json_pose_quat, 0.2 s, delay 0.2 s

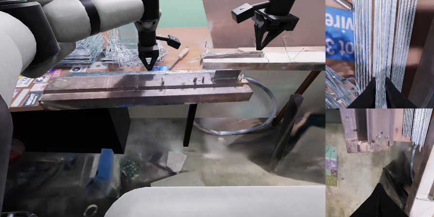R 526 -235 154, 0 0 -100, 100 5 0, 0. L 594 105 44, 0 0 -100, -99 -12 0, 12. Base. Camera 64 59 369, 70 -1 -72, -1 -100 0
{"right": {"position": [0.526, -0.235, 0.154], "rotation": [0.000, 0.690, 0.724, -0.001], "gripper": 0.000}, "left": {"position": [0.594, 0.105, 0.044], "rotation": [0.001, 0.747, -0.665, -0.001], "gripper": 0.012}, "base": [0.000, 0.000, 0.000]}

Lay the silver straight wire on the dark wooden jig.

{"right": {"rotation": [0.001, 0.690, 0.724, -0.001]}, "left": {"position": [0.595, 0.106, 0.043], "rotation": [-0.002, 0.747, -0.665, 0.002]}}
